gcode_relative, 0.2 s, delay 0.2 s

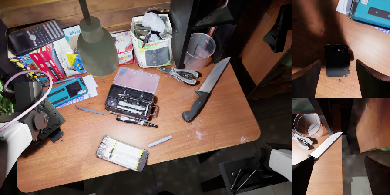R 276 -360 300, 82 -1 -57, -3 -100 -1, 87. L 268 313 25, 40 21 -89, 49 -87 2, 60. Camera -23 57 762, 40 -9 -91, -22 -98 0

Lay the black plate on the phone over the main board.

T2 G91 G1 X-1.3 Y0.0 Z-2.9 A0.0 B0.8 C0.2 S60.5
